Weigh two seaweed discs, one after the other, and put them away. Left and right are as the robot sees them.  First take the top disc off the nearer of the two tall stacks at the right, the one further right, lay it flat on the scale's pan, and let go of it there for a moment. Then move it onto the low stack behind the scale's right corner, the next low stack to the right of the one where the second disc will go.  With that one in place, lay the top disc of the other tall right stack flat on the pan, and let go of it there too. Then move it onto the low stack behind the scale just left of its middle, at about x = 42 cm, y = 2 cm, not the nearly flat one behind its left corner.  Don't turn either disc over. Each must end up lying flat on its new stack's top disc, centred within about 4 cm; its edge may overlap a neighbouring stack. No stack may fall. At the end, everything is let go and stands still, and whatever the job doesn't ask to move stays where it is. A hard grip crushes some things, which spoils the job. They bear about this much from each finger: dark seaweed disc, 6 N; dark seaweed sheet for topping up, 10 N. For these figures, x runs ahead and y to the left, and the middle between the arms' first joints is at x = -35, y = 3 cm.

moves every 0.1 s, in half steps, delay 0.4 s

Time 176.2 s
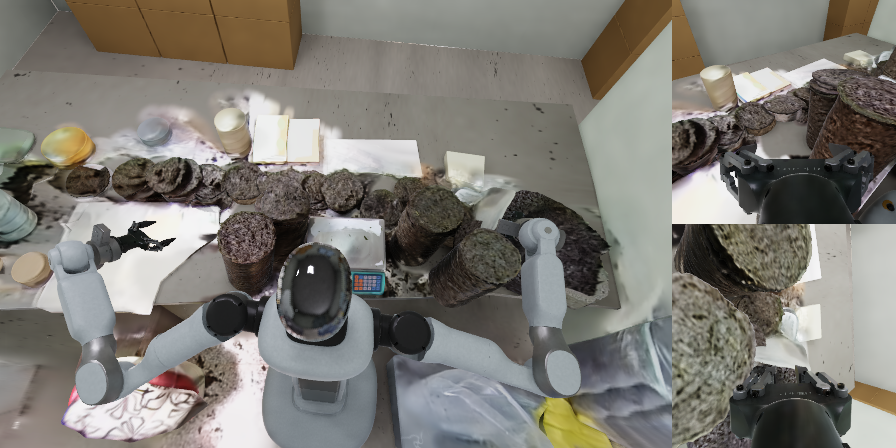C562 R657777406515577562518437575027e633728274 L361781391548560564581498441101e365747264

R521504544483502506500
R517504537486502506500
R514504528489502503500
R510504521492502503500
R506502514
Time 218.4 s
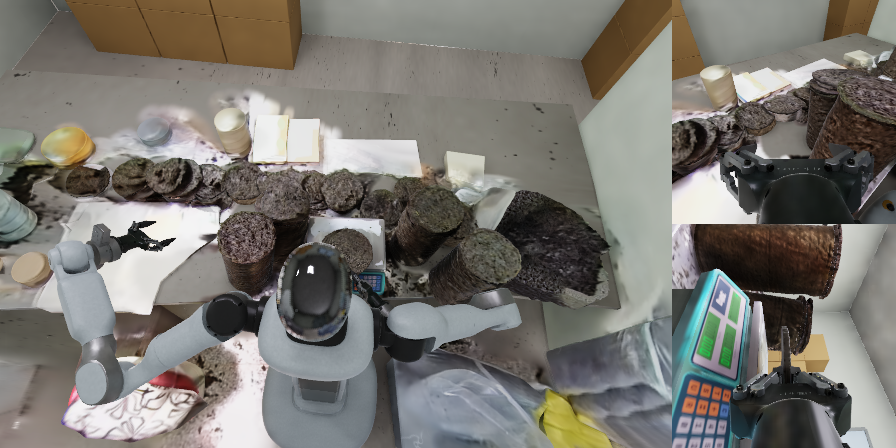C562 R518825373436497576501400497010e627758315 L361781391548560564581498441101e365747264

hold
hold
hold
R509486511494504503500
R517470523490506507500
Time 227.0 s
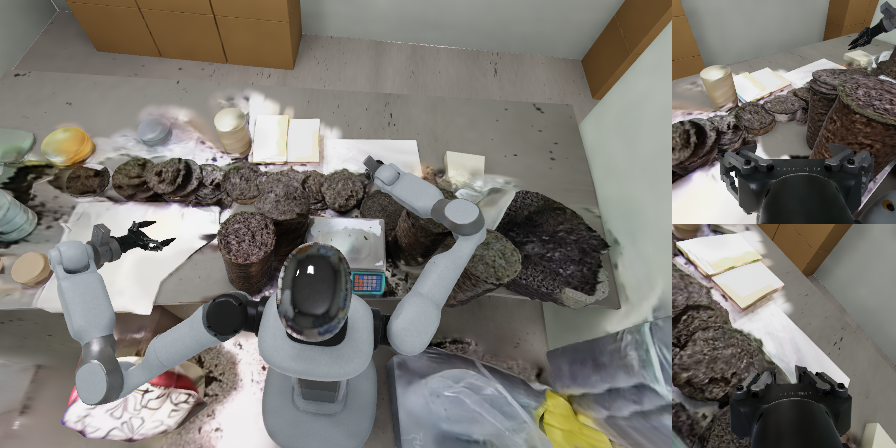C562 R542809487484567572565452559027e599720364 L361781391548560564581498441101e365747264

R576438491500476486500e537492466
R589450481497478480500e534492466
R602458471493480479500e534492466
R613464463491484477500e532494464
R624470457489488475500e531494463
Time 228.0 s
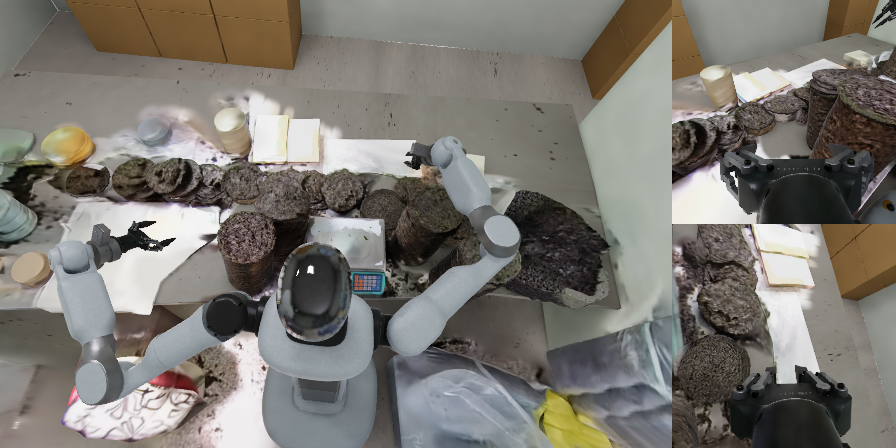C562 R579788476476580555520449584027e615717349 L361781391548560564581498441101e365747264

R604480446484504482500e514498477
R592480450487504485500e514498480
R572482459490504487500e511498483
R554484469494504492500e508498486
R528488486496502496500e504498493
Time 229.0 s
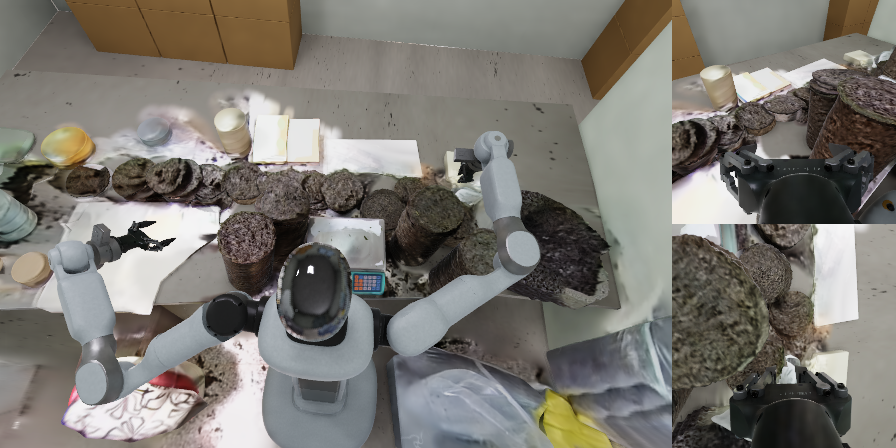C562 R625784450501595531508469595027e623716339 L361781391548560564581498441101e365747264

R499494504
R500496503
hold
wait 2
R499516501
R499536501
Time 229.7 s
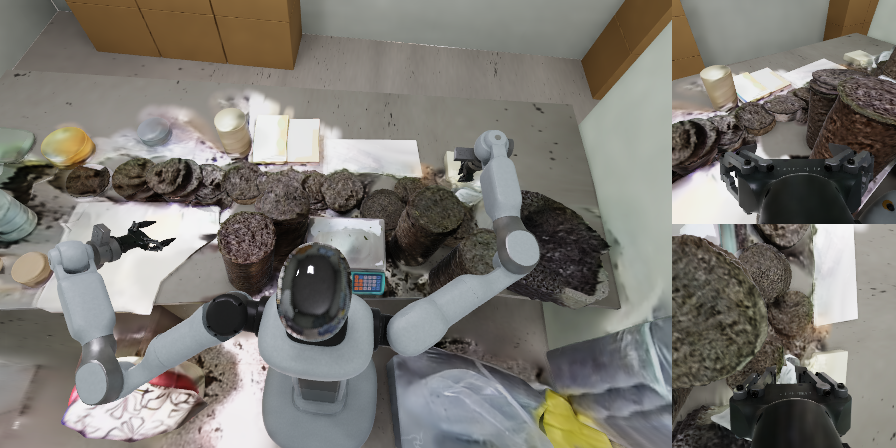C562 R625783451501595532508468594027e622716339 L361781391548560564581498441101e365747264

R497550497
R499554493
R491534480
R484516468e515488470
R476502462e520482463
R474498458
R471500455
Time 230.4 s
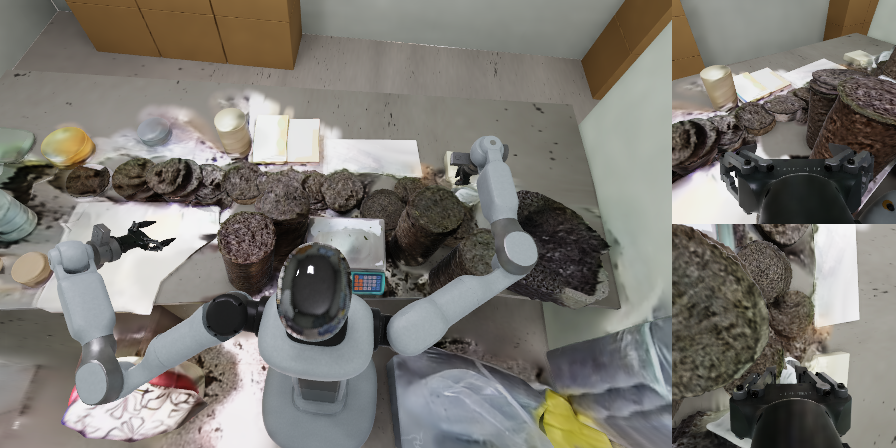C562 R623791450501595532508468594027e623718337 L361781391548560564581498441101e365747264

R471502455
R473502456
R474502461
R487482479
R500462494e499472493
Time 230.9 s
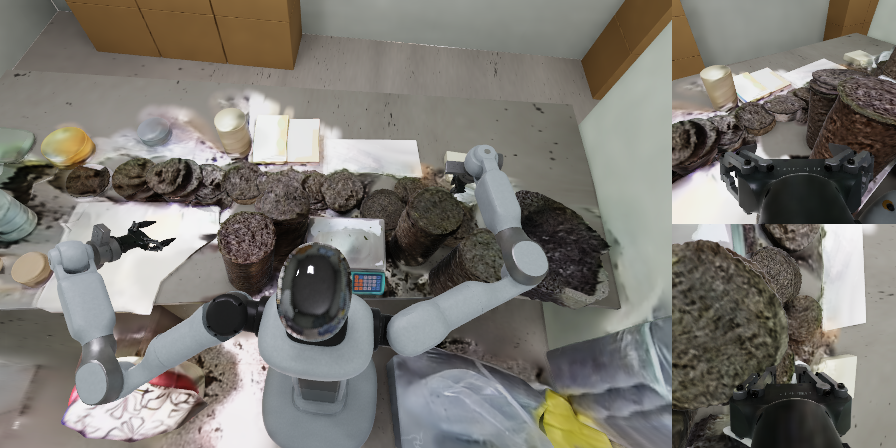C562 R617791441502595533509467594027e627716330 L361781391548560564581498441101e365747264

R501452487516500499500e514480455
R496456470525498497500
R487482442531496497500
R476496436535494498500
R470504428535494498500
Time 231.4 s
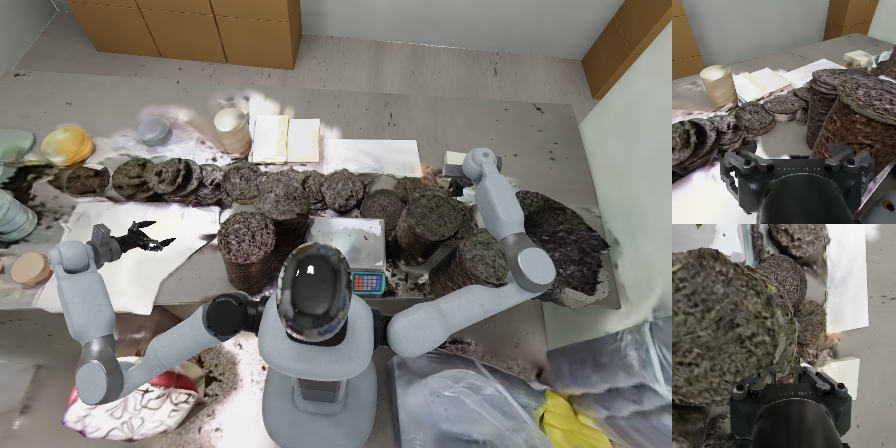C562 R614785437502594534508466594027e629715323 L361781391548560564581498441101e365747264

R470504428535494498500
R468508427537494500500
R471510424535494501500
R468514421533494501500
R468512421533494501500
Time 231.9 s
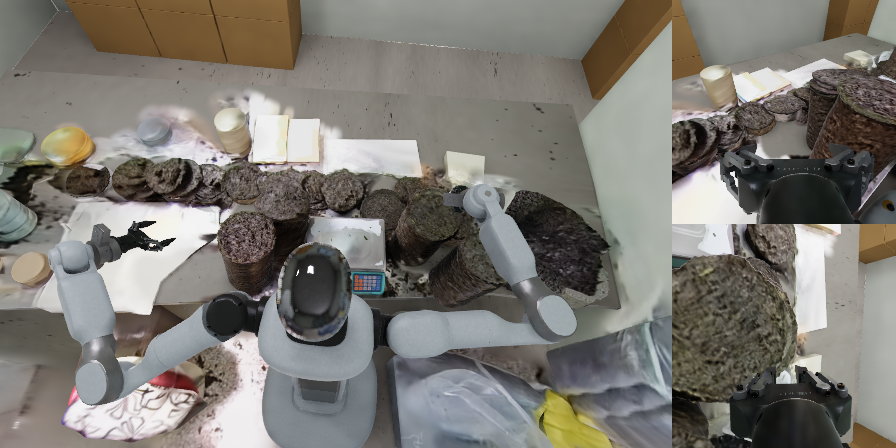C562 R611779424503576565504435576027e635723291 L361781391548560564581498441101e365747264

R476514445518496501500
R477514444517496503500
R476504439527494501500
R480514438518496504500
R477512441517496503500
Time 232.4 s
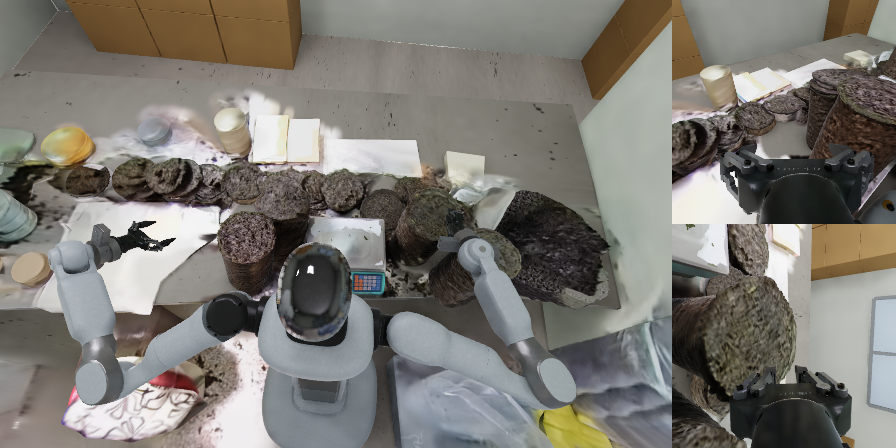C562 R606779410500555583501417555027e629732261 L361781391548560564581498441101e365747264

R476506436524494501500
R477514435520496506500
R480516435520496506500
R477514435524496504500
R484520442518498504500
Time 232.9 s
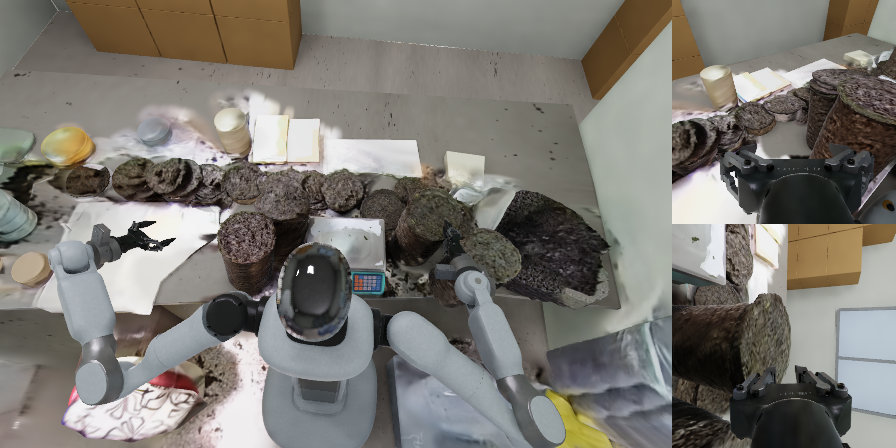C562 R601778398495536593497407536027e617735240 L361781391548560564581498441101e365747264

R491532460516500504500
R496538473517502503500
R498542479514502503500
R500534483511502503500
R501522490507502501500
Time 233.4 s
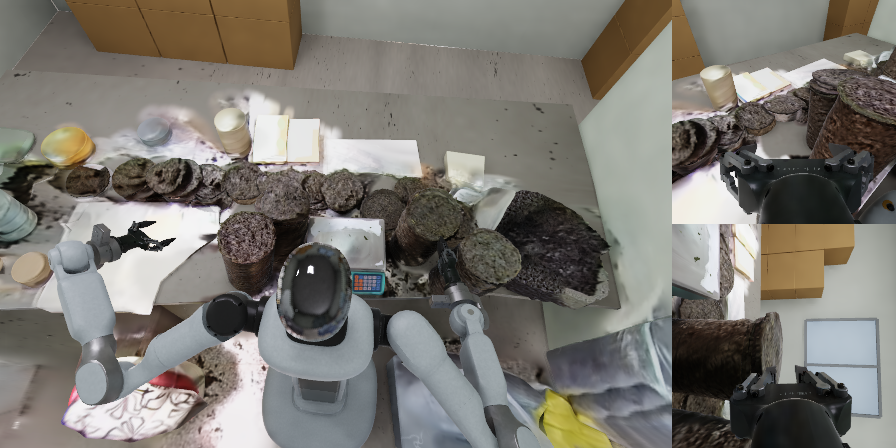C562 R596779384490515598498401515027e602734224 L361781391548560564581498441101e365747264

R503520494504504501500
R503516497506504500500
R501518496
R500516497504502501500
R500514497
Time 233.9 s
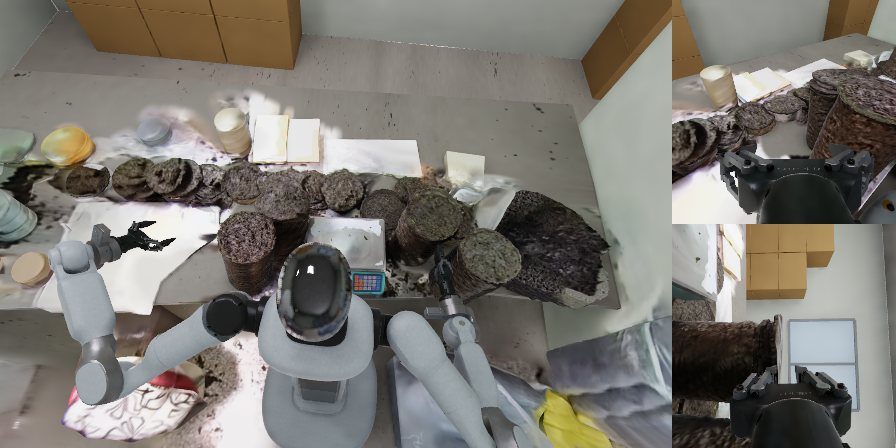C562 R595785380491504599499400504027e601738224 L361781391548560564581498441101e365747264

R501516499504502501500
R501512499
R500510500
R499504499
hold
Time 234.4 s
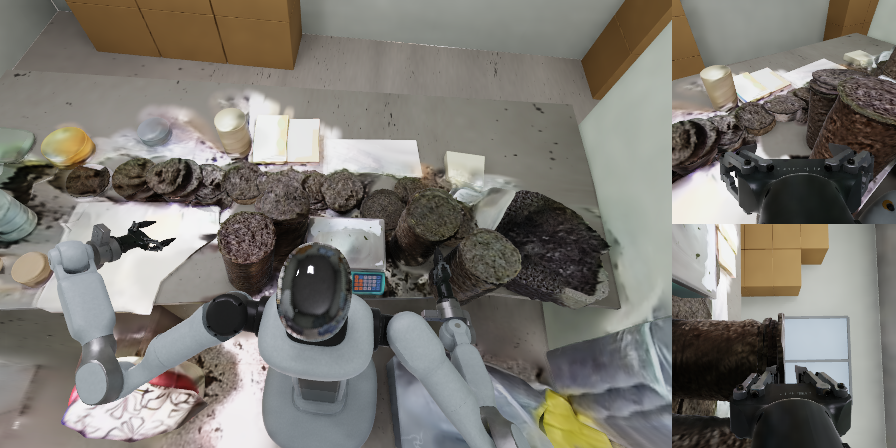C562 R595788379492499600499400499027e601742225 L361781391548560564581498441101e365747264

hold
R504502516
R509502534
R509500548
R506500551
R500500548
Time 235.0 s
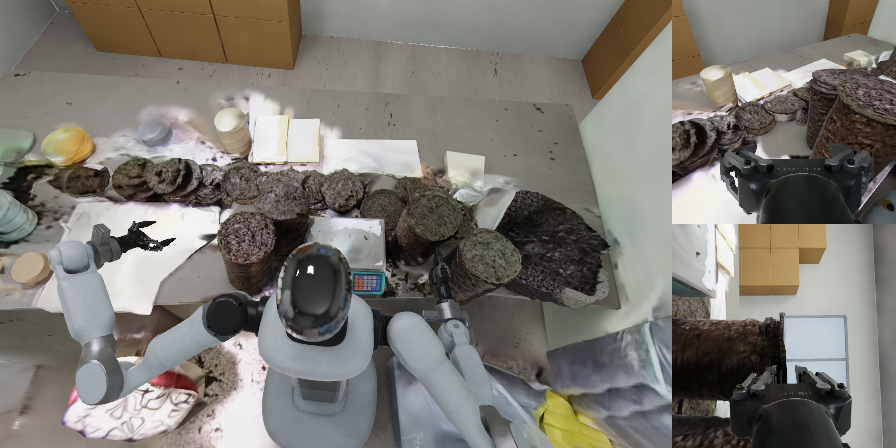C562 R596790380493499600499400499027e602744226 L361781391548560564581498441101e365747264

R497500542
R497500525500500500483
R499500510500500500483
R500504500500500500488
hold
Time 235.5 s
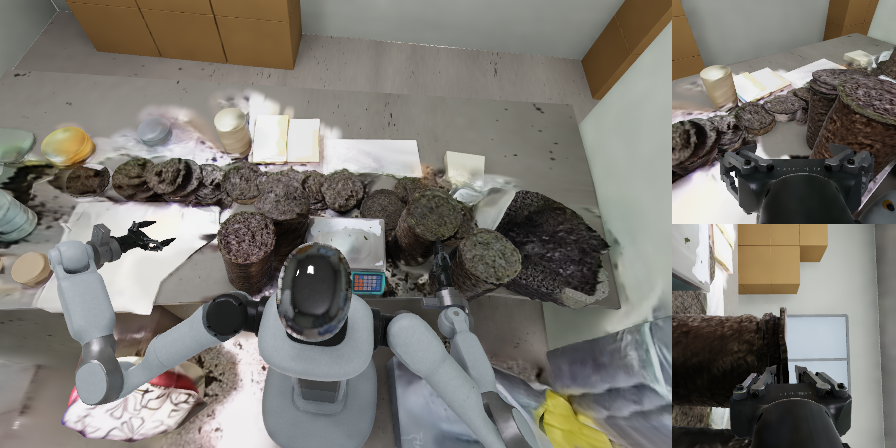C562 R597790391493499600499400499027e608749233 L361781391548560564581498441101e365747264

hold
hold
hold
R497478500
R494454500
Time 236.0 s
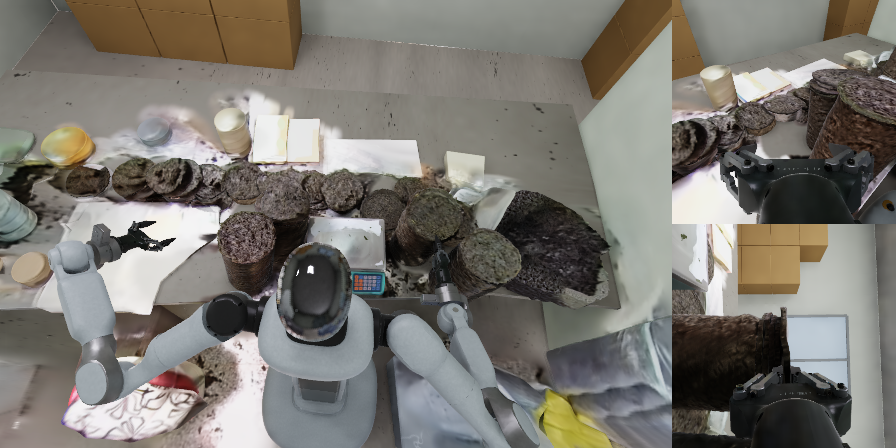C562 R597790393493498600499400498010e610750235 L361781391548560564581498441101e365747264

R493438501
R492438500
R496462499
R497484497
hold
hold
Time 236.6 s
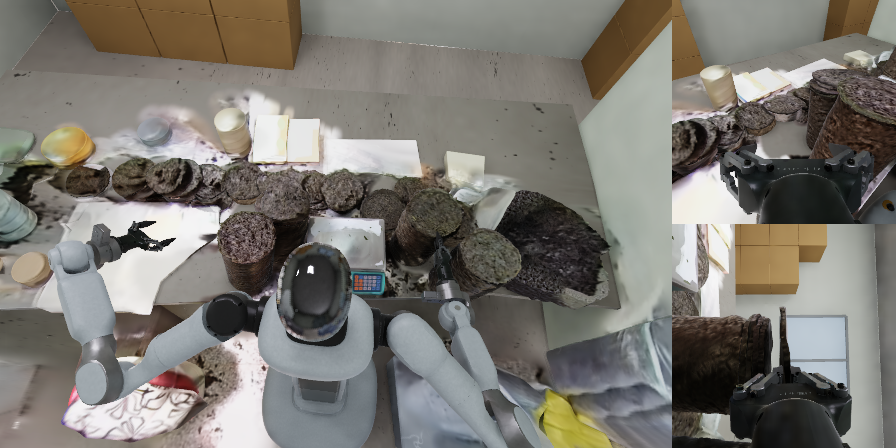C562 R596782393493499600498400499010e609748234 L361781391548560564581498441101e365747264

hold
R490500493500492500500
R479498487500486500500
R469500480500478500500
R456498473500468500500
R453500471500464497500
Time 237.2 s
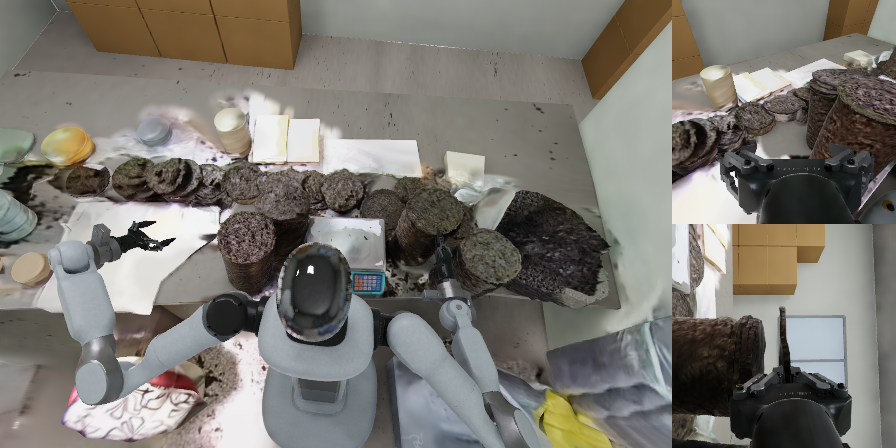C562 R594778393490498599499400498010e608746232 L361781391548560564581498441101e365747264

R452500469500464497500
R449502469500464500500
R449502469500464500500
R449500469499464499500
R449500469500464497500
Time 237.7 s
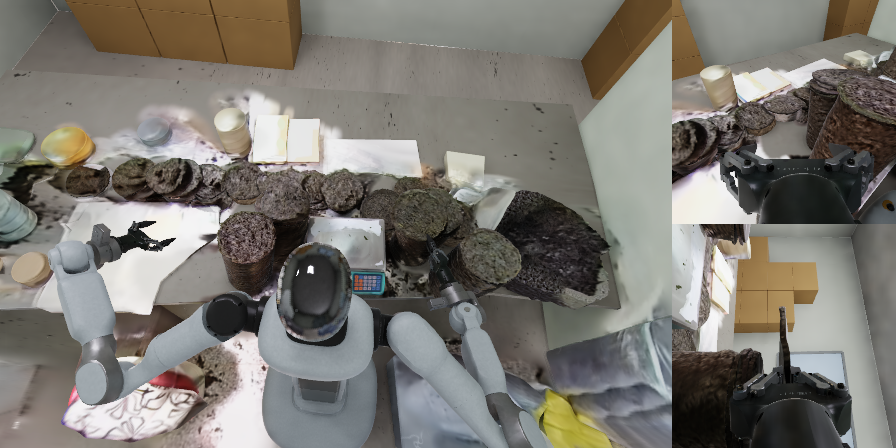C562 R581777386463497593500400497010e610741232 L361781391548560564581498441101e365747264

R449498469501462499500
R449500469500462500500e547464555
R445508473500468500500e551458562
R436524471499470499500
R448522476499476499500
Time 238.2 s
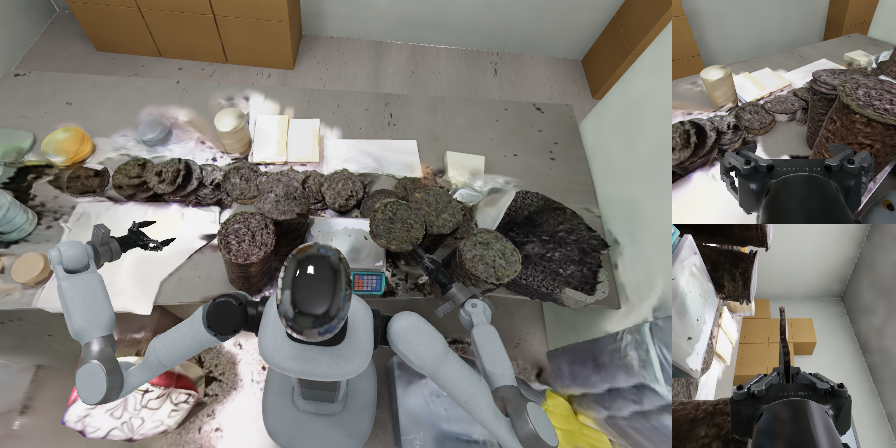C562 R566777377434497575501400497010e616736238 L361781391548560564581498441101e365747264

R453532485497488500500e531480551
R450544490e533480558
R441556483497494500500
R462534487
R467538493499504501500
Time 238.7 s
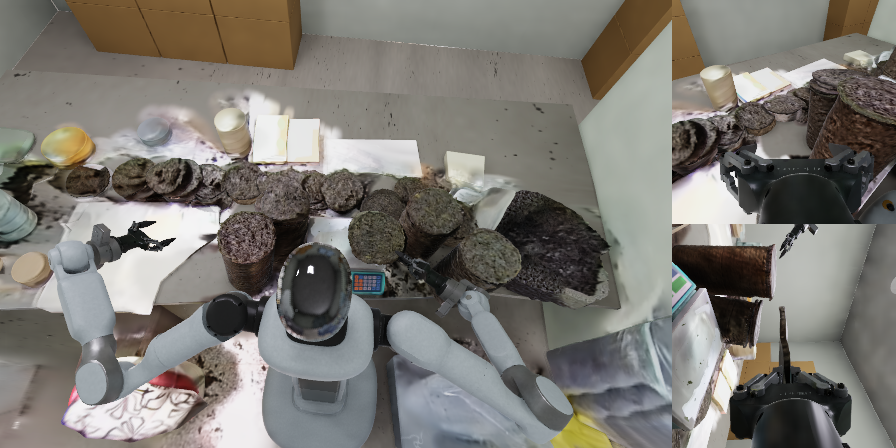C562 R554779372420497560501400497010e624731249 L361781391548560564581498441101e365747264

R466552500500512500500
R453564493497510500500
R469540495
R469544495499508501500
R470554504500516500500
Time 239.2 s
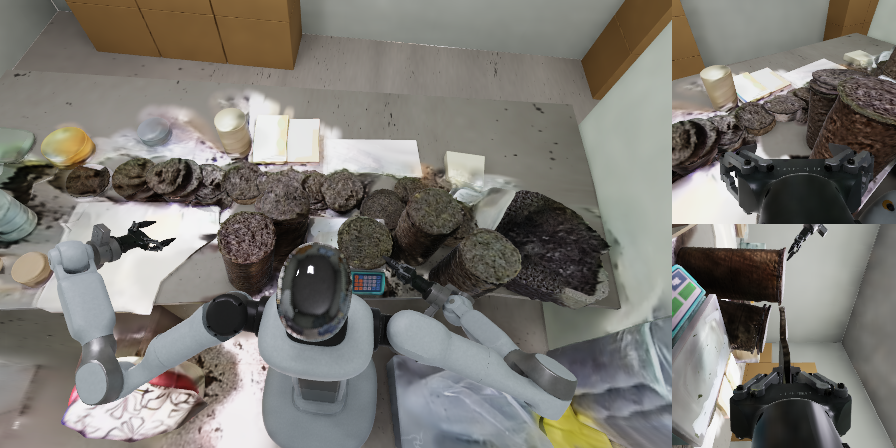C562 R545790371421497561501400496010e630728263 L361781391548560564581498441101e365747264

R453578488493512499500e500526699
R467552487494506500500
R466550489497506500500
R472556503500516500500
R458570497499514501500
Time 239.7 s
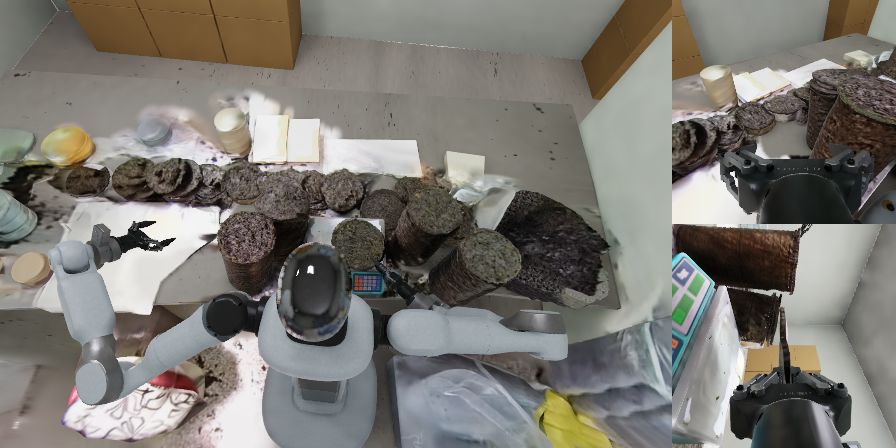C562 R538802372430497571500400496010e636728294 L361781391548560564581498441101e365747264

R463572495499512501500
R470566496499510499500e477584506
R479552496499506499500e486564483
R490540499
R492536500501502501500
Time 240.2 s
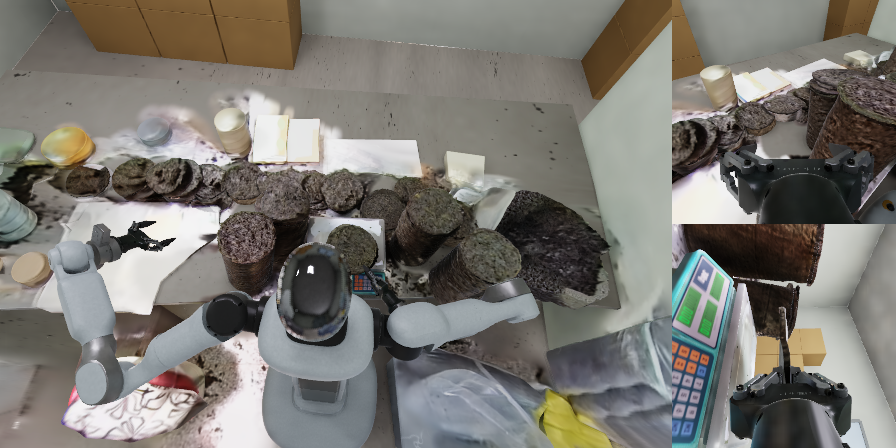C562 R531816372439498579500400497010e631743317 L361781391548560564581498441101e365747264

R494532500
R496526499e497526477
R497514500e504516467
R503512500
R500512500
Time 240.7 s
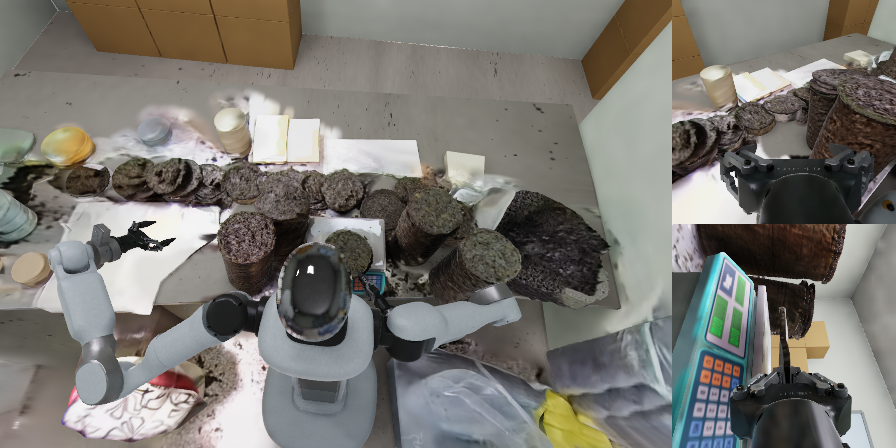C562 R527829372442498582501400498010e626758318 L361781391548560564581498441101e365747264

R500512500
R497512500e500512480
R497512500e500514475
R503514500
R503510500
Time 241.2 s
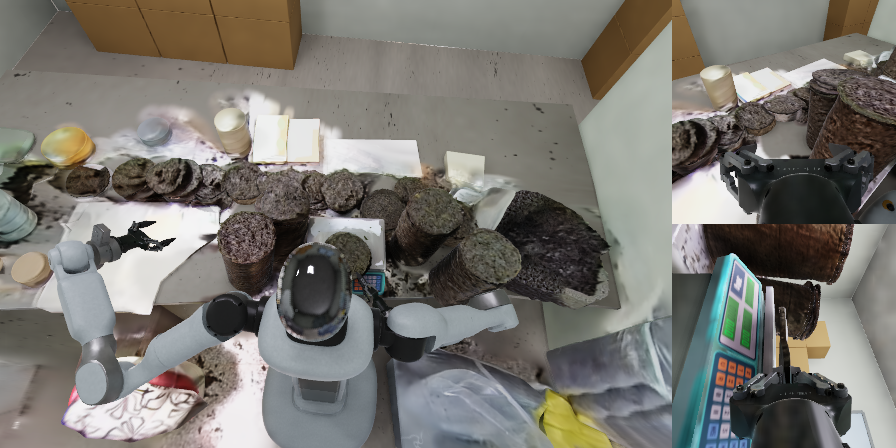C562 R526832372442498582500400498010e626761314 L361781391548560564581498441101e365747264

R500504500500502500521
R497500500500502500521
R497498500500500500515
hold
hold
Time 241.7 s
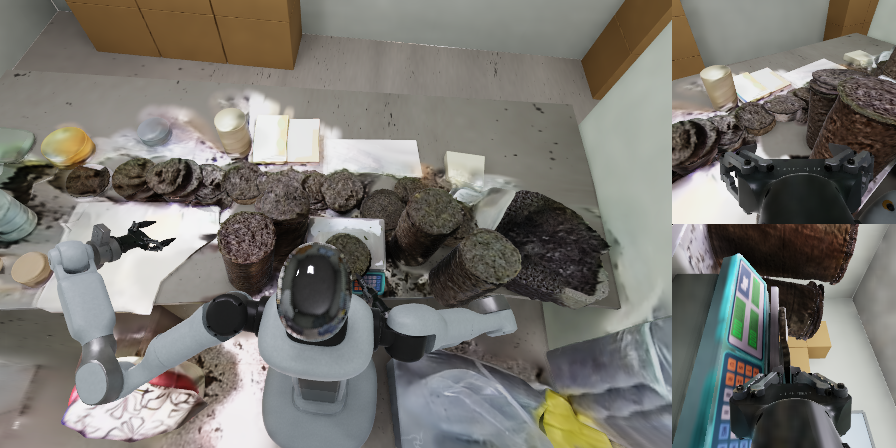C562 R526834372443498582500400498014e625763312 L361781391548560564581498441101e365747264

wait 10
R507500504500502500500
R513500510500504500500
R520500514500506500500
R521500515501506499500
R514502511501504499480e504500479
R507502504500502500480e504502482
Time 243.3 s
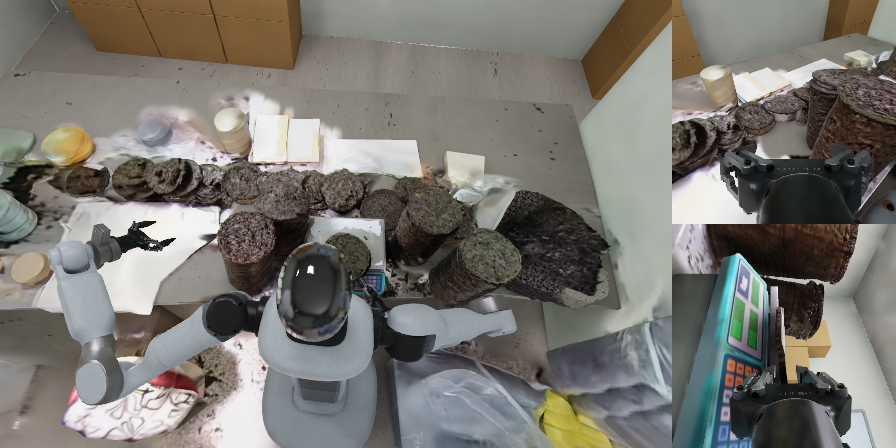C562 R526834372443498582500400498030e625764311 L361781391548560564581498441101e365747264

R506502500500502500485
R504500501
R504500501
R503500503
hold
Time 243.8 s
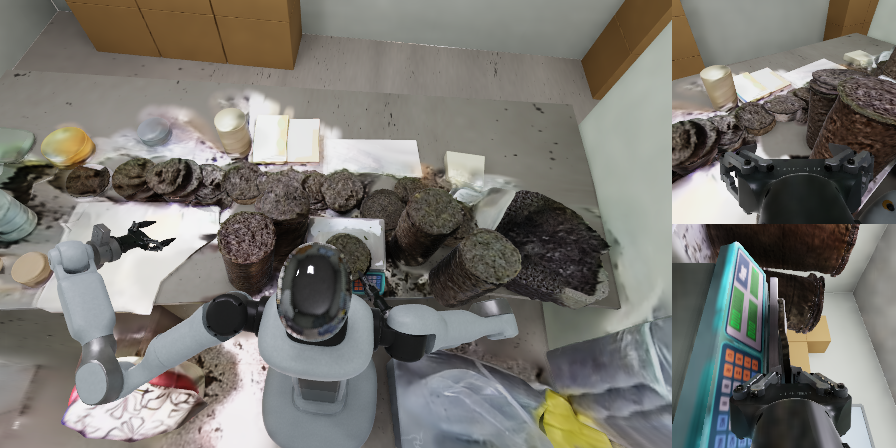C562 R529834374445498584500400498010e626763309 L361781391548560564581498441101e365747264

R501484501500498500500
R501466501
R500454500500494500500
R496452499500494500500
R499470499e513478482
R496486499e506494486
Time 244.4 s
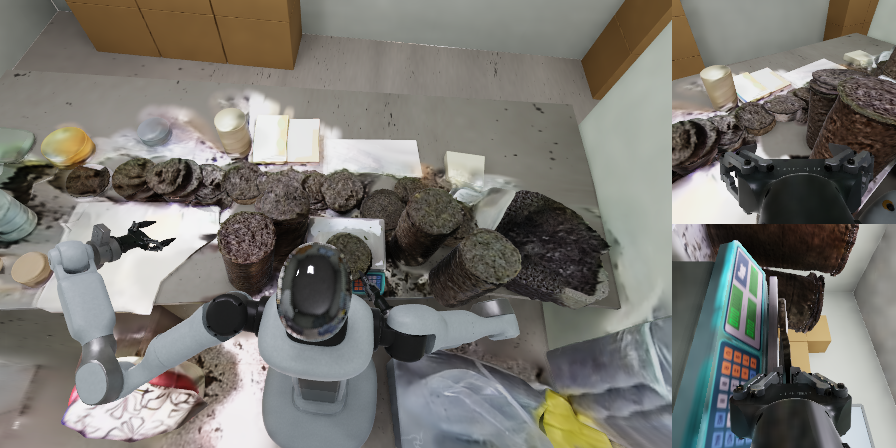C562 R530832375445498584499400498010e627761308 L361781391548560564581498441101e365747264

hold
hold
hold
hold
hold
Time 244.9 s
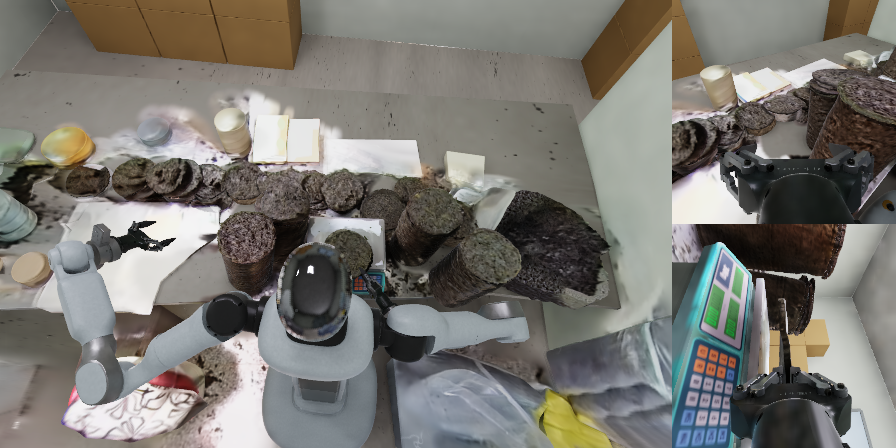C562 R529826374443498582499400497010e630756305 L361781391548560564581498441101e365747264

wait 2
R500494520494498500500
R502490538490498499500
R503476562489500497500
R503474571486500497500
R503468574489498497500
R505470572489498497500
R505470575489500497500
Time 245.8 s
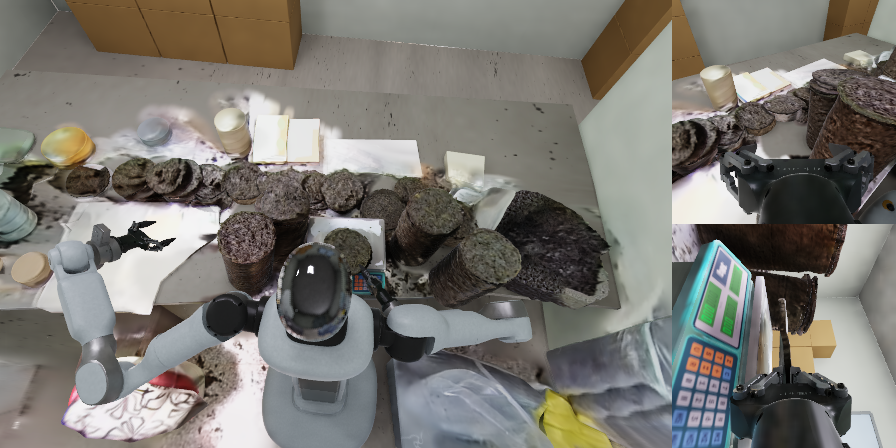C562 R529826379442504581498400504010e631753305 L361781391548560564581498441101e365747264

R503468576489500497500
R502476549493500499500
R502476549493500499500
R502482561486498497500
R503468579487498496500
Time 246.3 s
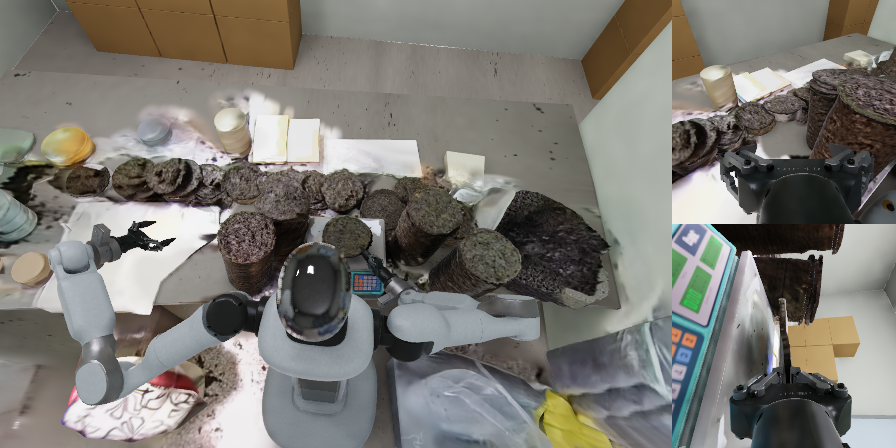C562 R530821396441517579495402517010e633745306 L361781391548560564581498441101e365747264

R502476552
R500478551494500497500
R500484559487500496500
R502466581490500496500
R502476552494500497500
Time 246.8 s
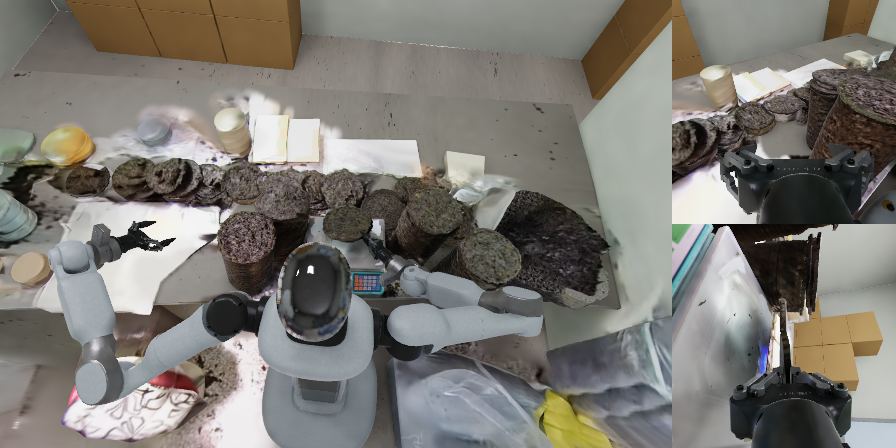C562 R530816411441527576492404528010e633740310 L361781391548560564581498441101e365747264

R502480552493500496500
R502484561487500496500
R502468583490500496500
R503478554494502497500
R502490555494504494500
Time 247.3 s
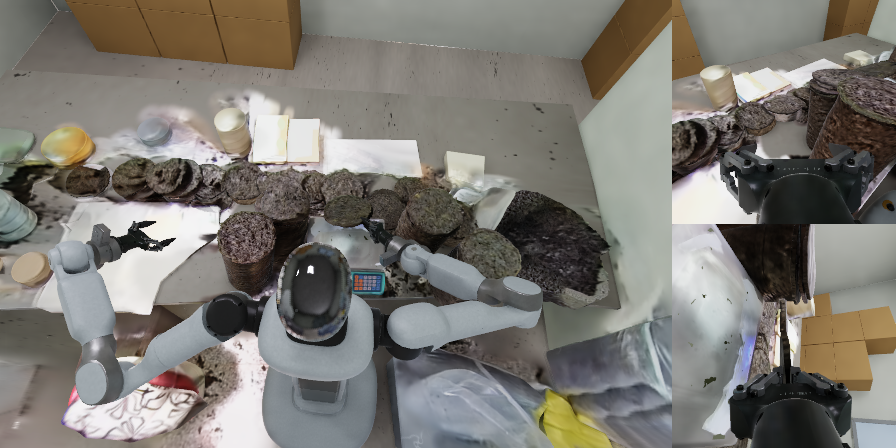C562 R531814423442538572489409539010e632738316 L361781391548560564581498441101e365747264

R500506562490504490500
R499498583491504489500
R502496555496504493500
R502512549499506490500
R499534552494508486500
